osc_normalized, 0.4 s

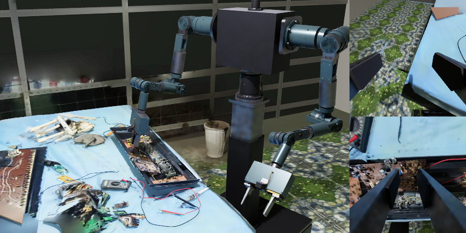R 529 -315 124, 19 -9 -98, -43 -90 0, 26. L 603 412 129, 75 2 -66, 1 -100 -2, 80. Base. Camera 1614 1008 880, -67 -65 -34, -70 72 0

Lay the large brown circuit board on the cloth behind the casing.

[-0.237, 0.313, -0.051, -0.108, -0.232, 0.004, 0.35, 0.000, 0.000, 0.000, 0.000, 0.000, 0.000, -1.00, 0.000, 0.000, 0.000]
